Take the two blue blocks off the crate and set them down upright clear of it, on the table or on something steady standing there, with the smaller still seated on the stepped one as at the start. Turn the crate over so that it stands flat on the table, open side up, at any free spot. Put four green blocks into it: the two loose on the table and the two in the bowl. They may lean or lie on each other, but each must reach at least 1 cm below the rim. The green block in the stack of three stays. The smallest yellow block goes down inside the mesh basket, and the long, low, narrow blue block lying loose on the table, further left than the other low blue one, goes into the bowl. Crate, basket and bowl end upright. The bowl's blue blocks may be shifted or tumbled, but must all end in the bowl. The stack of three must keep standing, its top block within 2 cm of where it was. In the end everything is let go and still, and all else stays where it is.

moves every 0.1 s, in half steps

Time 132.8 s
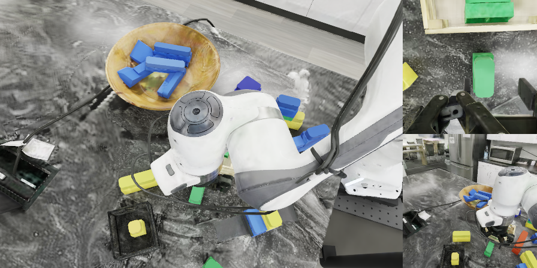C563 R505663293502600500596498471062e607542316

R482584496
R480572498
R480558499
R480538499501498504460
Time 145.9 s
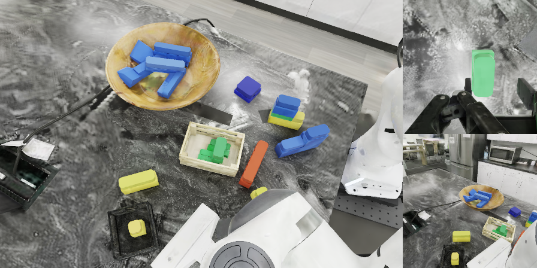C563 R516664247501600501565499576060e602544307

R482572490
R482560490
R482538490497504503460
R484524490499504504460
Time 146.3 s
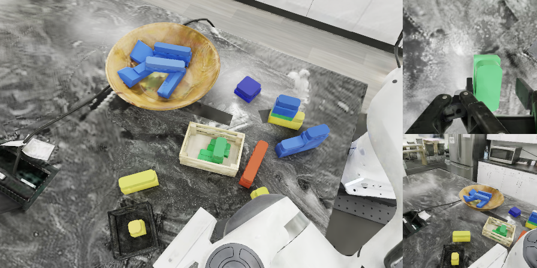C563 R516673247502600500564498576051e598546306

R483516492499504504460
R484512490499504504460
R484512490499504504464
R484512490499504504470
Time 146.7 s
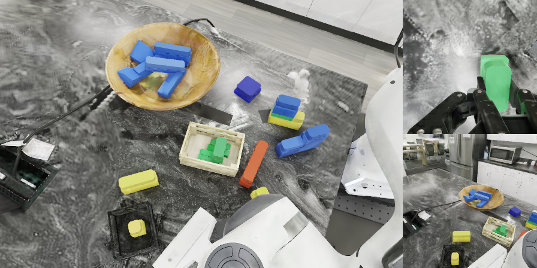C563 R516673247502600500565499576030e597546306

R485512493499504504470
R489512493500502502470
R491512494
R493512494
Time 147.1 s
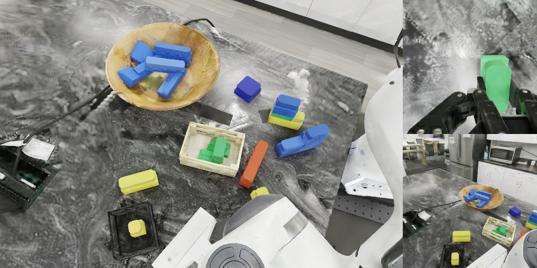C563 R515673246500600500566500575030e597546306

R493512494
R495512495
R495490495
R497466495
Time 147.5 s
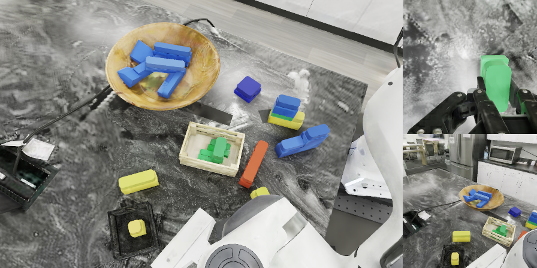C563 R514673246500600500566500575030e597546306

R499436496
R500406498
R510402502
R518406504
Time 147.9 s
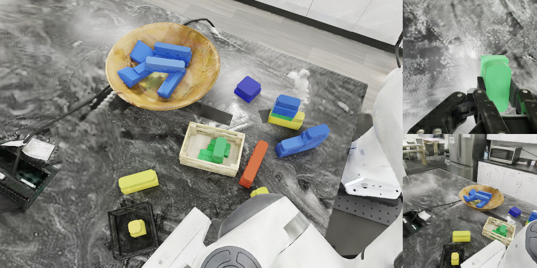C563 R511665245498600500566501575030e599545307

R523432505
R525454506
R525470506499498494490
R525478506499498494490
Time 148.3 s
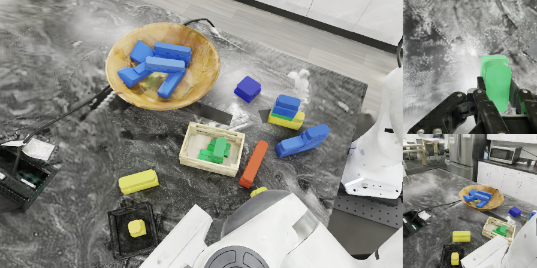C563 R511660245497600500567502575030e602544307

R526478504499498494490
R526478504499498494490
R521480505
R513484505
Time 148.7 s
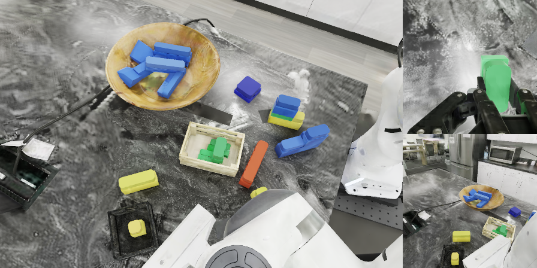C563 R513658245500600500566500575030e603544307

R507490506
R505500505
R503504503
R502506502
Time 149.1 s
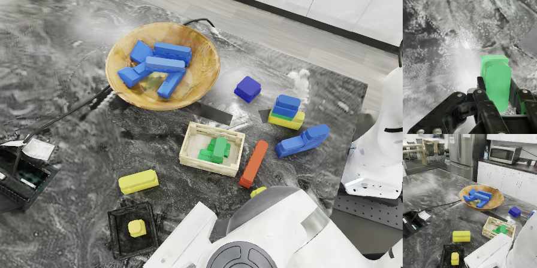C563 R514657246500600500566500575030e604543308

R500504500
hold
R497500497
R497500497
R497500497
R497500497
R497500497
R497500497
R497500497
R497500497
R497500497
R497500497
hold
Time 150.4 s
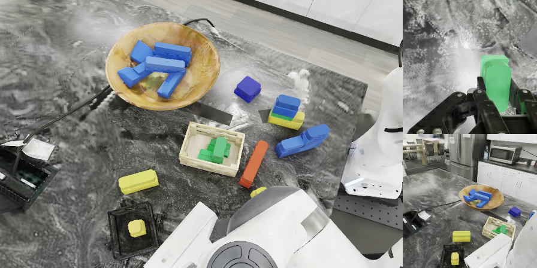C563 R514657246500600500566500575030e604543308

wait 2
R498496518500506500490
R496488536500512500490
R494484572500528500490
R496482602500542500490
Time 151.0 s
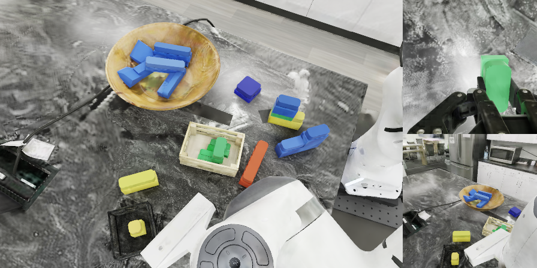C563 R512656251500600499571501571030e605543309

R498482637502556498490
R499480660502566498490
R502480671502572498490
R506478674502574498490
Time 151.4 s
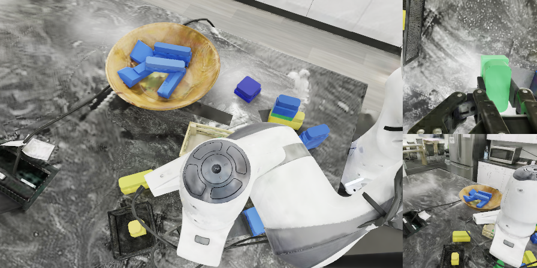C563 R508654274499600499589501545030e611541314

R508478672502574498490
R511478669500574498490
R510480666500574498490
R510480664501574496490
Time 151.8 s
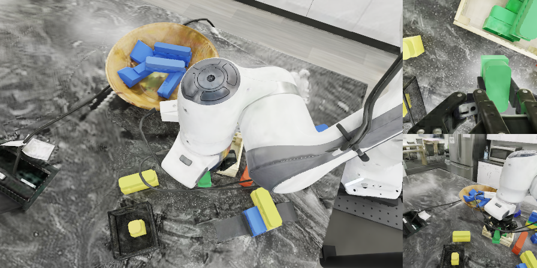C563 R506651301498600500599502510030e616539318

R510488646501572496490
R512496630499568494490
R514526585501548494490
R516554549501530494490
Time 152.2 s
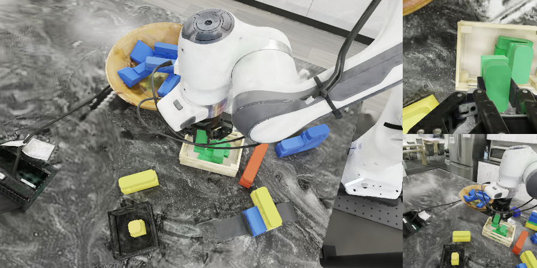C563 R506651320498600499598502480030e617539320

R513572515501516494490
R507582497501508496490
R503574497500506498490
R499560496
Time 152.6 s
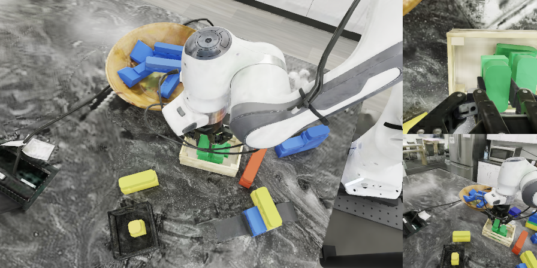C563 R507661321499600499597500477030e613540321

R499538496
R499520496
R498510498502504498514
R498506498502504498509
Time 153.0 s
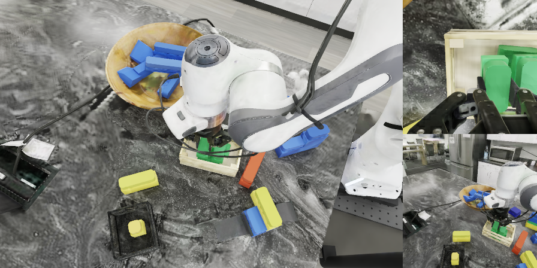C563 R507664321500600499597500476034e611540321

R498506498502502498509
R498506498
R498506500
R500504502
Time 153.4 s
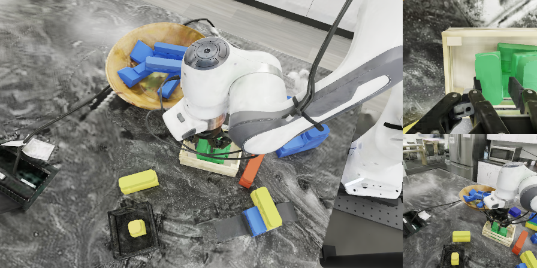C563 R507665320500600499597500475039e611540321

R497502503
R497500503
R497500503
hold
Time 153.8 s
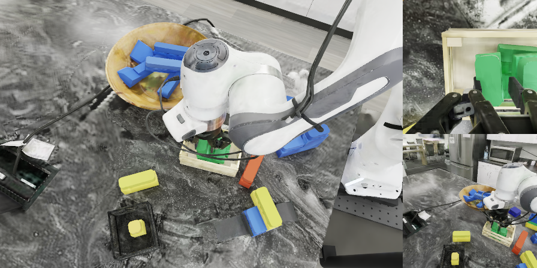C563 R507665321500600500597500475039e610540321

hold
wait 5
R500482500
R500466500
R502432500
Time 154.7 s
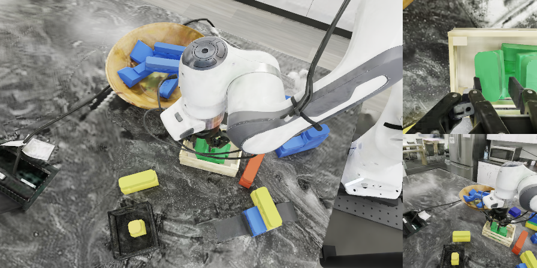C563 R506664321499600500597501475039e610540321

R510402500
R516378500500500498517
R519366498500500498517
R523378499498500498527
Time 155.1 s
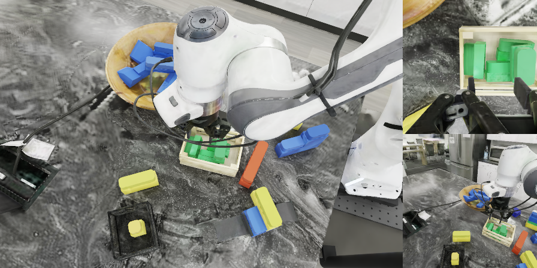C563 R504648321498600501597502475054e617539320

R523394497499500496517
R523424497499500496519
R521446497497500495513
R519468496
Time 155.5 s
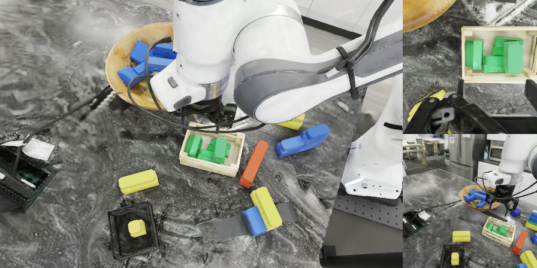C563 R505637321498600501597503475076e622539320

R519482496
R520488494
R520492494
R520492492
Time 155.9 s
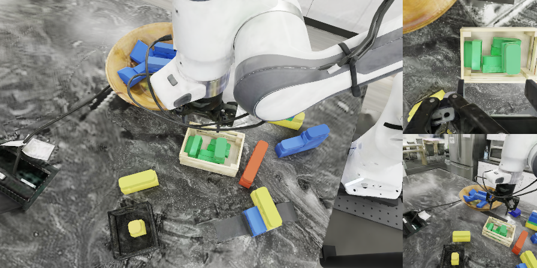C563 R505636322499600501597501475076e622539320

R516490493
R512492492
R508494494
R503498497
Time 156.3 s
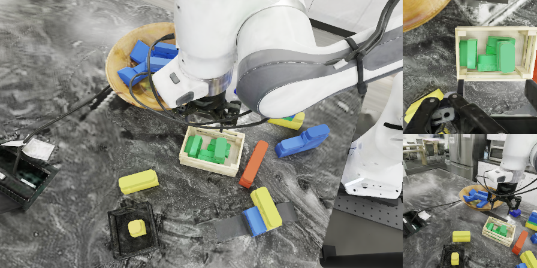C563 R507635321500600500597500474076e623539320

hold
hold
hold
hold
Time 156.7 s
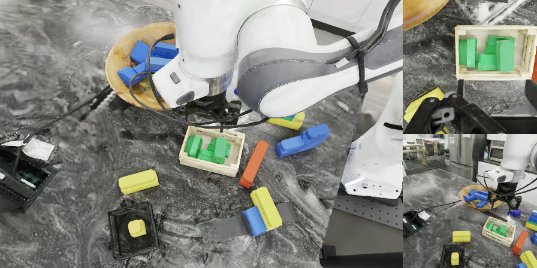C563 R507634321500600500597500475076e623539320

hold
hold
hold
hold
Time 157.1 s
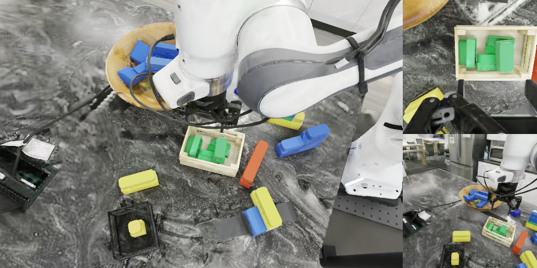C563 R507635321500600500597500475076e623539320

hold
hold
hold
hold
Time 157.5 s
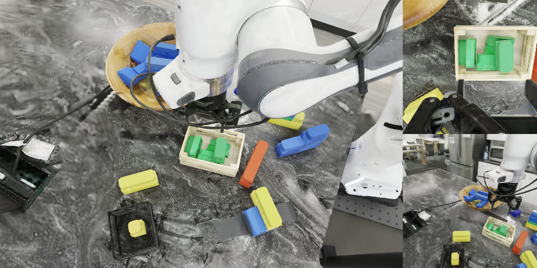C563 R507635321500600500597500475076e623539320

hold
hold
hold
hold
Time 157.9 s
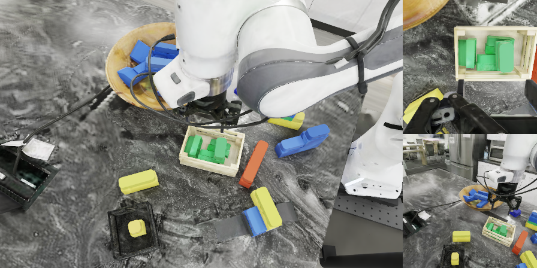C563 R507635321500600500597500475076e623539320

done
